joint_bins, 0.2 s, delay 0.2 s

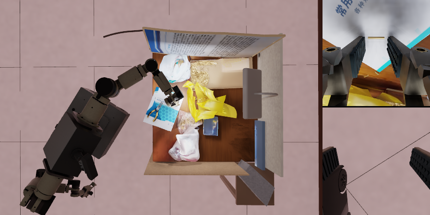R joints 117 -89 68 84 -11 -60 -153, 364 -436 -262, 23 -3 -97, -2 -100 3, 76. L joints -45 28 18 -87 100 -74 -79, 577 596 21, 14 18 -97, -79 62 0, 28. Base. Head 47 62. Camera 562 513 1989, -3 -1 -100, 85 52 -3

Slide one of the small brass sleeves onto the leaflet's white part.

128 128 128 128 128 128 128 255 124 137 130 116 154 119 90 91 128 128 128 128 128
